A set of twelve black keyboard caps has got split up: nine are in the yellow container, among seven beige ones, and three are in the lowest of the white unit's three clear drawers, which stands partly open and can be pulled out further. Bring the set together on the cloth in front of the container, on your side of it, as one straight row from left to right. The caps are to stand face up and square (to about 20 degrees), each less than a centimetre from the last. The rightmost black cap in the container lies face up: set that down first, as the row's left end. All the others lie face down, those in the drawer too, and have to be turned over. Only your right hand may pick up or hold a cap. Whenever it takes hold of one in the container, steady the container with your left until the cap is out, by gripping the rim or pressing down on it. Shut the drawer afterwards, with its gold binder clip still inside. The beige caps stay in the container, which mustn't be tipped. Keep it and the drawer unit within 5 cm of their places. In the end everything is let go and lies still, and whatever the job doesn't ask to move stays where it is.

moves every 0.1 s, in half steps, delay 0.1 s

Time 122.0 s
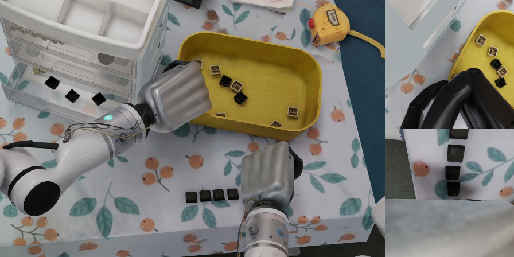C564 R558712326534594505481501598015e581645288 L516703361504592539591481536003e439627302

R500504502505504488522e486518476
R500504498500502498522
R502500500500500500512
R502500500500500500505
hold
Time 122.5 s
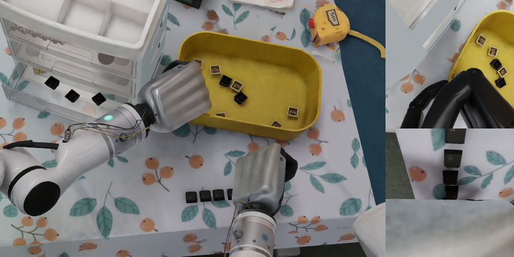C564 R558713327540591507483500599024e577648285 L516703361504592539591481536003e439627302

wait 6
R499478510505506513500
R500458518508510523500
R502440542515512530508
R502434561519514532508
R500430574519512530506e539476508
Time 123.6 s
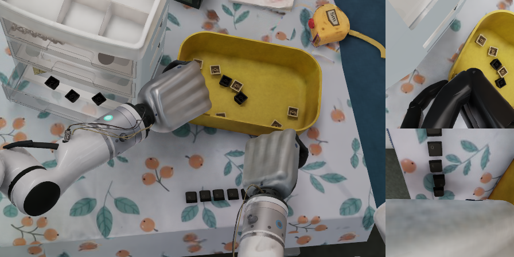C564 R558704332525596512490491599027e582645287 L516703361504592539591481536003e439627302

R496432578519512530505e538478506
R491448571515510530500
R485460565511508525500
R482468558510506521500
R472474559510506521500
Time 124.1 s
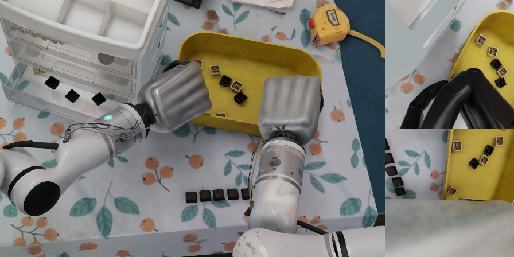C564 R556691350503597523503476597029e588640290 L516703361504592539591481536003e439627302

R466480559508506521500
R466484555506506519500
R478490534503504512500
R479498526503504510500
R477502526501504510500e480492522
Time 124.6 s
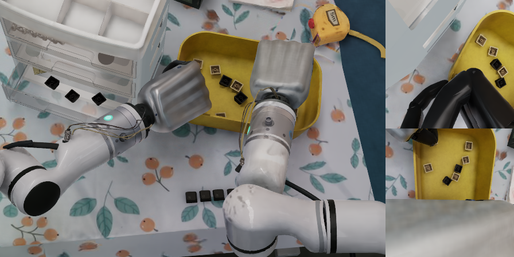C564 R550687362490595529511472595029e585639294 L516703361504592539591481536003e439627302

R475502524501502510500e481490524
R482498522503500506500
R488500517501502506500
R487500513499502506500
R487500513
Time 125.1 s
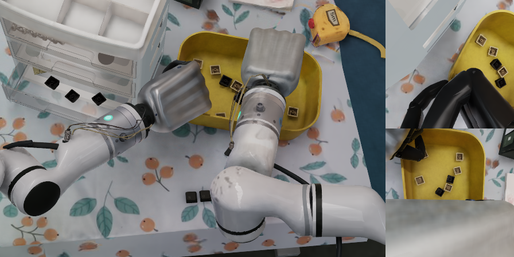C564 R546688367484594530515472595029e581638297 L516703361504592539591481536003e439627302

R487500513501500506500e488490517
R487500513501502506500e488488519
R493498511
R495500506
hold
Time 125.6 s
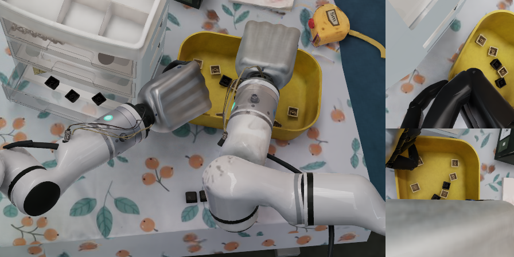C564 R544688369482594530517472595029e579637300 L516703361504592539591481536003e439627302

R496500500
R496500500
R496500500
hold
hold
hold
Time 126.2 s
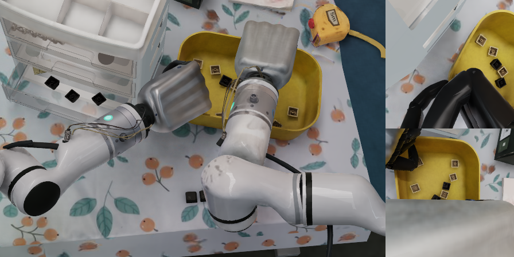C564 R543688369482593530517473595029e578637300 L516703361504592539591481536003e439627302

R484518516497504512500
R470538535496508524500
R472538535496506520500
R488550519492508519500
R497558508490508521500e494498503
R504558500490508519500e497496506
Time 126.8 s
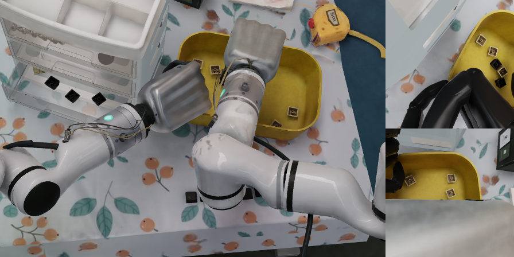C564 R538696375468590528526479594029e575639300 L516703361504592539591481536003e439627302

R506528503497504508500
R504524502497504510500
R500528500497504514500
R504530498497506514500
R504524498497506512500e501494506
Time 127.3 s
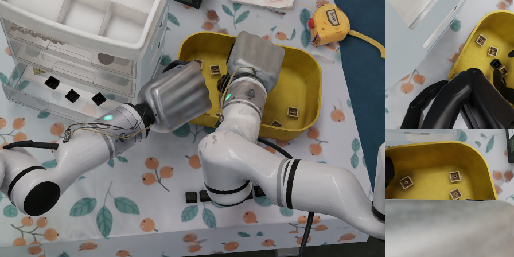C564 R538707375456586526534489594029e574639299 L516703361504592539591481536003e439627302

R504518500497504510500e501488512
R504514502501502508500
R504514502503506510500
R504518496501506512500
R504512498499504508500
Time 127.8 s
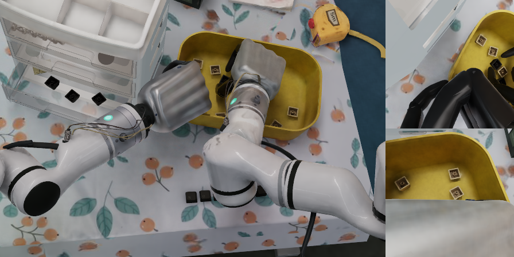C564 R537711375447580528539494592029e575639300 L516703361504592539591481536003e439627302

R506508499500502502495e499490510
R502508500500502502495e497488514
R504504500500500498495
R504504500500500498495
R504504498500500500495
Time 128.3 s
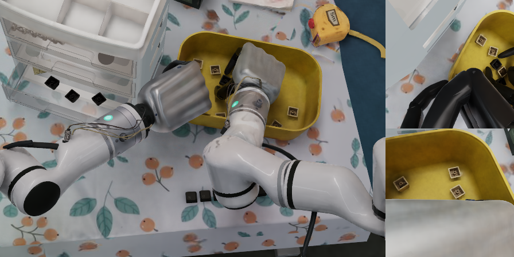C564 R537712375445578529541495591028e574638300 L516703361504592539591481536003e439627302

R504504498500500500495
R504502498500500498495
R506502499500500498495
R504502500500500500495
R502500500500500500495
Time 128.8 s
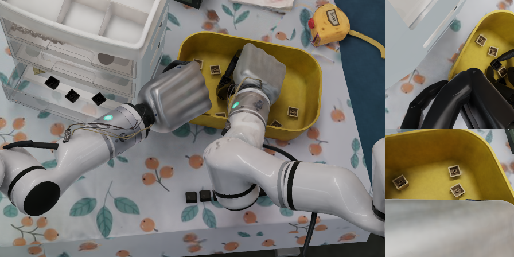C564 R538713375445579529541495591018e574638300 L516703361504592539591481536003e439627302

R500500500500500500495
R500498500500500500495
R500498500500500500495
R509476493500500498495
R516454484498498496507
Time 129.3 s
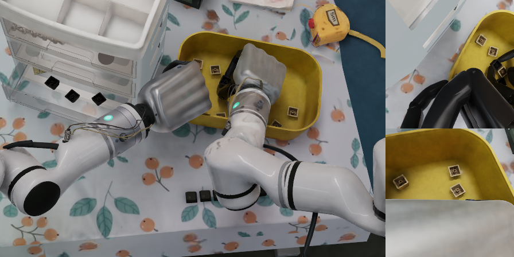C564 R538712375446579529541495591014e575638300 L516703361504592539591481536003e439627302

R529450471497494486500
R539460458496492477500
R537470458496492477500
R537474456494492477500
R541474452495492473500
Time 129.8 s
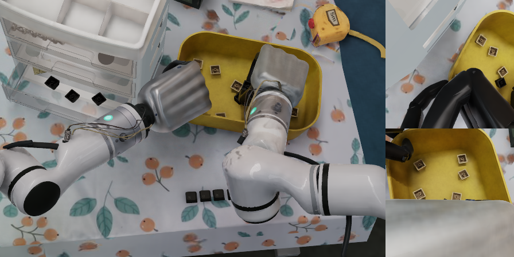C564 R546702367458588524534491594014e583633301 L516703361504592539591481536003e439627302

R539478456496492477500
R539480456496492477500
R545478450495490473500e515478508
R541480454495492475500e513480507
R541480454495490475500
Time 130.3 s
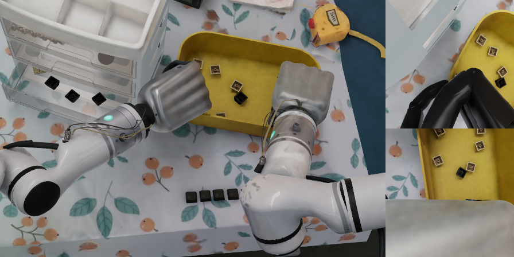C564 R558697355477596517525489596014e588629302 L516703361504592539591481536003e439627302

R541482452495490473500
R543484454495492475500
R541490452496492477500
R546492448495490473500
R543496450495492475500
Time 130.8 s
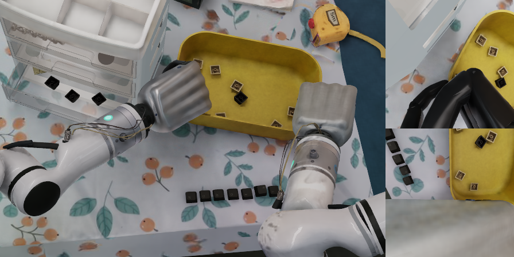C564 R567693345495599514516487598014e591626302 L516703361504592539591481536003e439627302

R537518458495490475500e509526473
R537542458493490469500e504540462
R526542464494494477500
R510544485496492479500
R504550498496492477500
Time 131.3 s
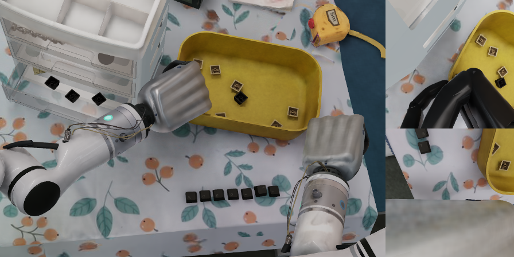C564 R577699334520598509505490599014e591633296 L516703361504592539591481536003e439627302

R498552498494492479500
R496534500497494486500e486528478
R496526502496492481500e486526476
R500528498494494477500
R496524500496494479500
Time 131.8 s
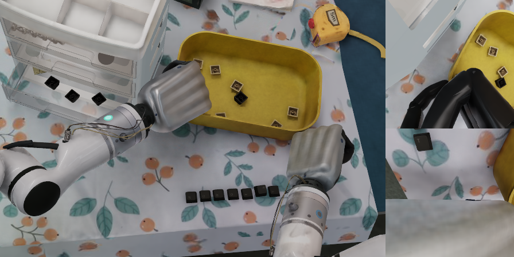C564 R577707334535593508497493600014e586639293 L516703361504592539591481536003e439627302

R496516500497496488500
R496512502498494484500
R498514502497490476500
R496512500496492481500e485516486
R498506500499496492523e499508488
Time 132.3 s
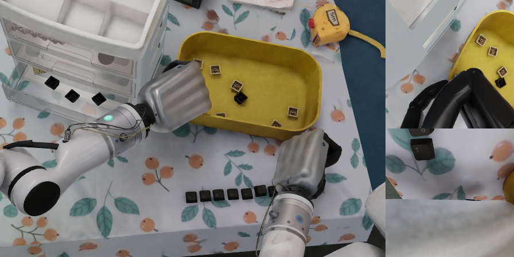C564 R577712334552585507490498599014e580643291 L516703361504592539591481536003e439627302

R500504500500500500523
R498502500500500500512
R498500500500500500505
hold
hold
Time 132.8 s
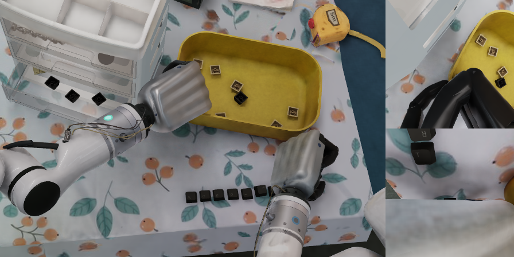C564 R577713334554584507489498599024e580644290 L516703361504592539591481536003e439627302

hold
R498500500500498518500
R498500500500498534500
R504500498498496538500
R502500498498496538500
R504500496498496538500
R502500496500496538500
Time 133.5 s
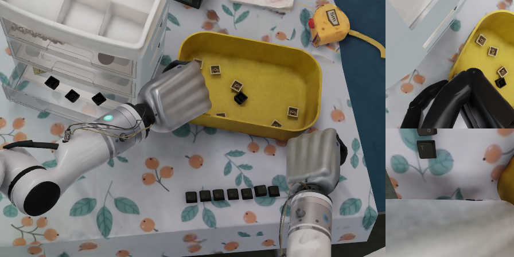C564 R576712334525596509488494599024e591637290 L516703361504592539591481536003e439627302

R504502496500494536500
R504502496498494536500
R507502495498496536500
R507502495498496536500
R509504495498494536500
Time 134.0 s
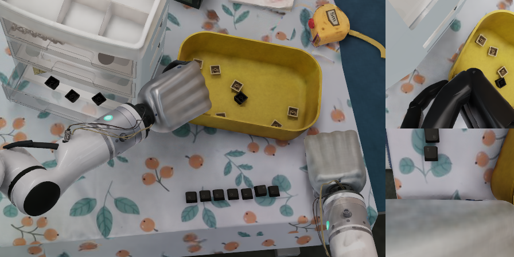C564 R575712334492599511488488599024e603628288 L516703361504592539591481536003e439627302

R510502497500494536500
R510504497500496534500
R510504497498496534500
R508504497498496534500
R512504497501496532500
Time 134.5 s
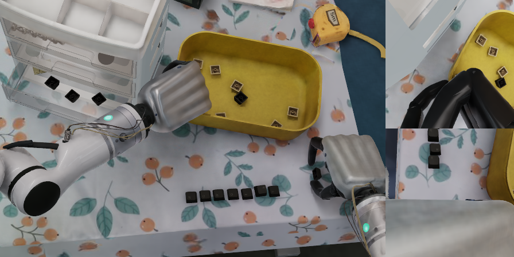C564 R574712334452587510490483598024e609623284 L516703361504592539591481536003e439627302

R510506497500494534500
R508508497500494534500
R508508497501496532500
R506506497500496534500
R506504501502496518500
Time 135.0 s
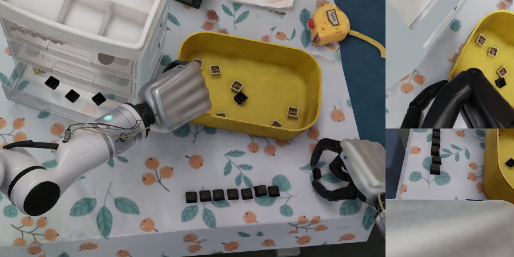C564 R574712334424565508494480598024e609626280 L516703361504592539591481536003e439627302

R506506501
hold
hold
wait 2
R500502498490500499500
R502502498482498498500
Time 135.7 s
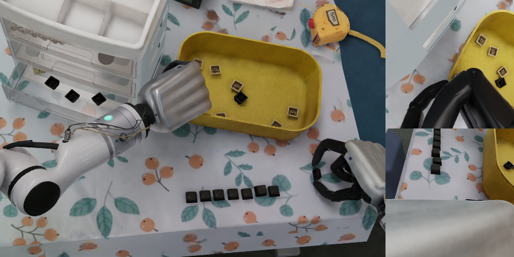C564 R575713334422562507493480598024e608628279 L516703361504592539591481536003e439627302

R502500502480498498500
R502500502480498498500
R500500500486498499495
R502500500494498499495
R500502500498500500495
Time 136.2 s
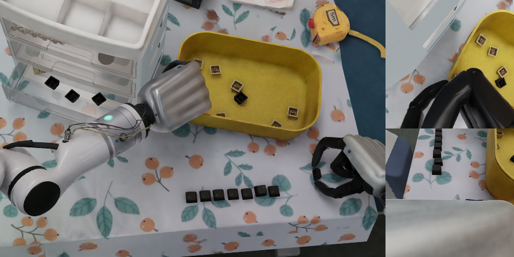C564 R575713334422563497492494599024e610620285 L516703361504592539591481536003e439627302

R500502500498500500495
R500500502500500500495
R500500502500500500495
R500500502500500500495
R500500500500500500495
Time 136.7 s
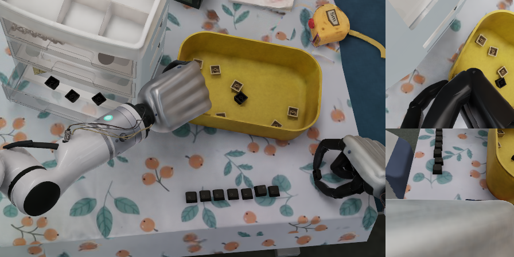C564 R576713334422563497492495600016e610620285 L516703361504592539591481536003e439627302

R500500500500500500495
R500500500500500500495
R500500500500500500495
R498492500501500486495
R498486498503500472507
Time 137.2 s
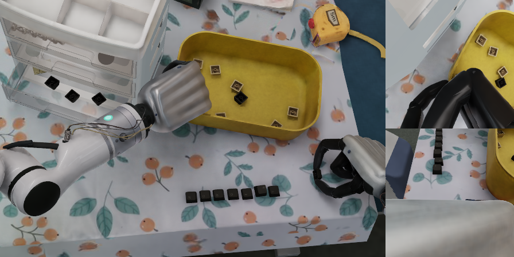C564 R576713334424565497491494599015e610619285 L516703361504592539591481536003e439627302

R486476495501500470500
R481474492501500468500
R471466491503500468500
R467462487504500466500
R459460484503502468500
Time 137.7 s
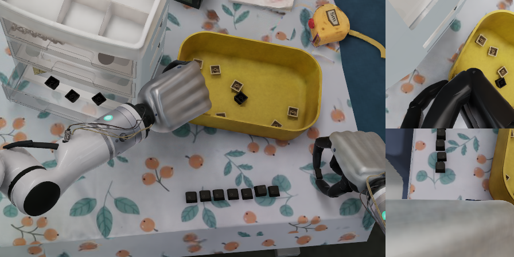C564 R574708332451587498488495599015e611613289 L516703361504592539591481536003e439627302

R457458484503502468500
R452474481503500468500
R450488479503500468500
R461516484503502468500
R477530494503502470500
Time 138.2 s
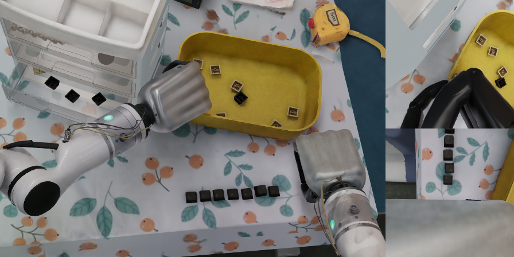C564 R566703328483599501485496599015e604621293 L516703361504592539591481536003e439627302

R490526499502500480500
R494520501504500478500
R500522502505500470500
R492518499502500480500
R496514502502500476500
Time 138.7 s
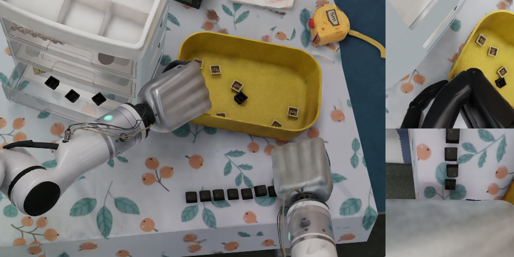C564 R564709327507600503484498599015e593635293 L516703361504592539591481536003e439627302

R502512502505500470500
R494510501504500478500e472534479
R498510502503500474500e470534475
R502512500504502466500
R498512498504502464500
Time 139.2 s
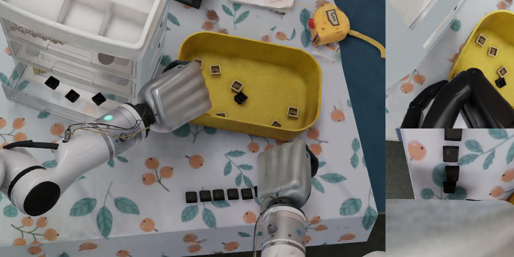C564 R564712327532595506483499598015e584642290 L516703361504592539591481536003e439627302

R496510500506500464500
R498506502504500478522
R498502502503500494522e493510485
R502500500500500498512e505504490
R502502496498502500505
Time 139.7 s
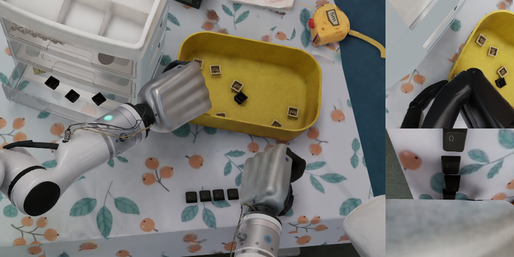C564 R563713328549587509482500598023e574648286 L516703361504592539591481536003e439627302

hold
hold
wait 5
R500480500497492510500
R500460502494484517500
R504438519500482522509
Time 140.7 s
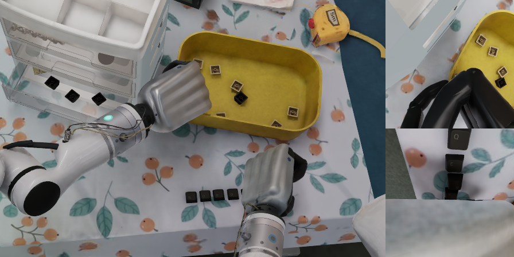C564 R563711327545589508480501598024e579645288 L516703361504592539591481536003e439627302

R501430530505480525509e582438523
R503436553503478526506e588416527
R508450563497478526500
R498456574498476524500
R488464573496476522500
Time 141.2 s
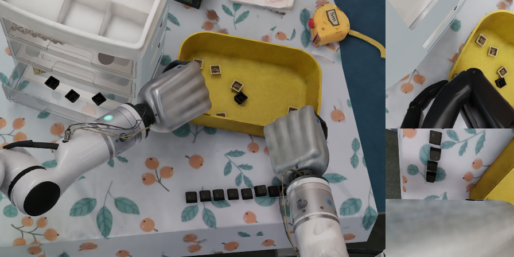C564 R564697338521597514463494593029e597626296 L516703361504592539591481536003e439627302

R490474557497482514500
R480480556497482512500
R466488559492480517500
R470486559495482514500
R466492555495482512500
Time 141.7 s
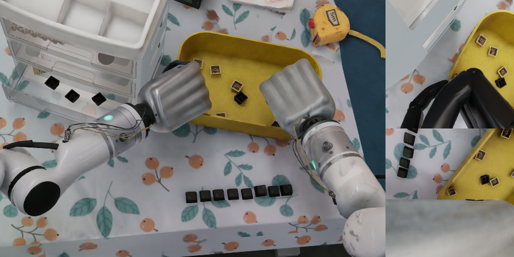C564 R558693352502600510450492586029e602606303 L516703361504592539591481536003e439627302

R454500554490478515500
R461498550493480513500
R471514545489484509500
R472528535487484507500
R476528534489484505500
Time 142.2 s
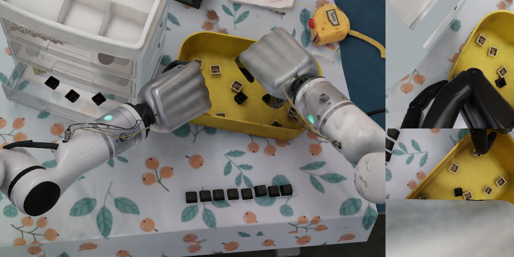C564 R548695363487599499438493579029e600599306 L516703361504592539591481536003e439627302

R486520523494490501500
R497520514494492499500
R494522503492492501500
R502524504492492499500
R500520504494494499500
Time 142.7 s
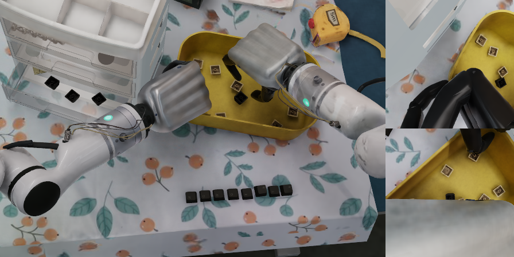C564 R545700367485598490433497574029e597601308 L516703361504592539591481536003e439627302

R502518504496494500500
R498516502496494502500
R502516504496496500500
R500516504496496500500
R498510502
